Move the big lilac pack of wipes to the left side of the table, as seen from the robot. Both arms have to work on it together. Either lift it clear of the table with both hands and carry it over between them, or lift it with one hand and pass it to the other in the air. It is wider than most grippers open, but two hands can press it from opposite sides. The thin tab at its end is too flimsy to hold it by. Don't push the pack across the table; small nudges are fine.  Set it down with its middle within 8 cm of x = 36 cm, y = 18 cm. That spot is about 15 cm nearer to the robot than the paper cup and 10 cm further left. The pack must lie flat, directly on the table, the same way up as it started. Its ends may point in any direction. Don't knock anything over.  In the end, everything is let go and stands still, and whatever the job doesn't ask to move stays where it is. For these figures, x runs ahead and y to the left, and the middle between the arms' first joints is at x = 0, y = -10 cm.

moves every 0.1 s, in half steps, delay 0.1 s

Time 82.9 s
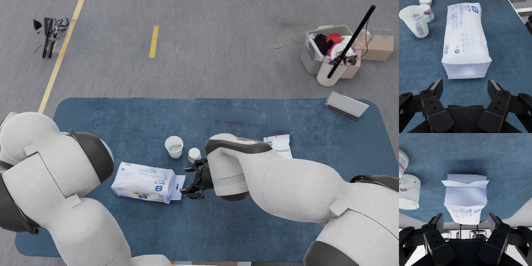C561 R486738335425564516479500402074e564609264 L407742351563576487480500402074e435620294

R500502498500500500506 L500500498500500500507
hold
hold
hold
hold
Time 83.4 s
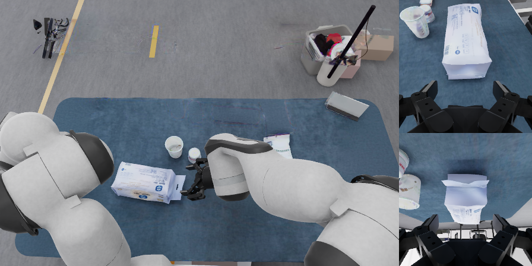C561 R486738335425564516479500402085e565608264 L407742350563576487480500402085e435620294

hold
hold
hold
hold
hold
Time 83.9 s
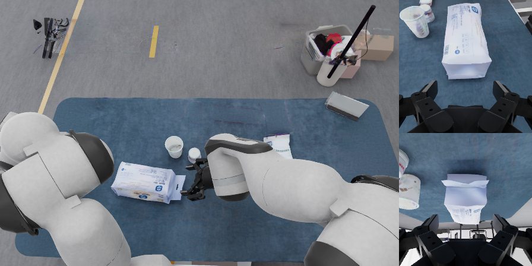C561 R486738335425564516479500402085e565608264 L407742350563576487480500402085e435619294

hold
hold
hold
hold
hold
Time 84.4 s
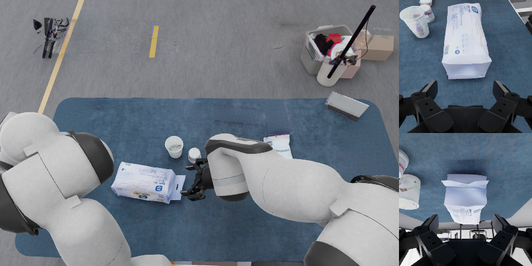C561 R486738335425564516479500402085e565608264 L407742350563576487480500402085e435619293

done
